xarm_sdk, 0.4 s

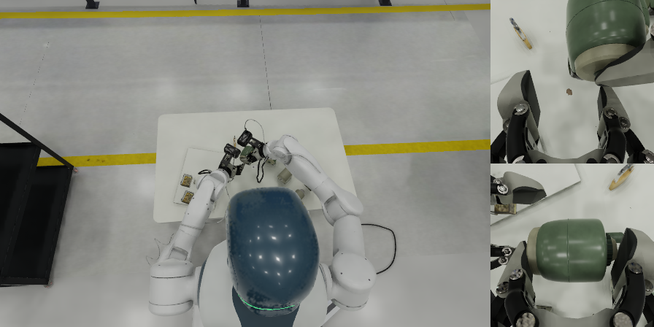R 557 13 153, 29 58 -76, 84 -54 -9, 88. L 533 63 121, 71 -44 -55, -53 -85 -1, 67. Camera -5 60 1298, 41 -3 -91, -3 -100 2
right.set_servo_cartesian([556.6, 13.1, 153.5, -173.1, -39.7, 53.0])
right.set_gripper_position(588)
left.set_servo_cartesian([532.8, 62.9, 120.5, -178.8, -56.6, -33.2])
left.set_gripper_position(446)

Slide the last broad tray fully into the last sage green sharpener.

right.set_servo_cartesian([553.1, 16.0, 153.2, -172.8, -39.8, 53.1])
right.set_gripper_position(314)
left.set_servo_cartesian([509.5, 78.1, 124.6, -178.6, -56.9, -33.2])
left.set_gripper_position(442)
